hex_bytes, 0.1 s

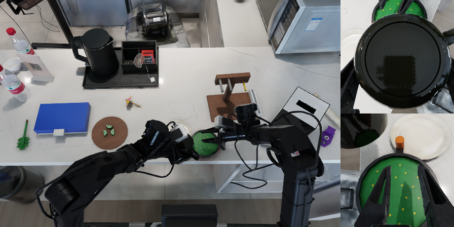R 131 850 364, -88 47 8, 12 6 99, 31. L 43 799 309, 69 64 35, 44 1 -90, 83. Camera 918, 0 88 48, 100 0 0

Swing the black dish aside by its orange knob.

800800800800800800B3D7F87FD801800800800948
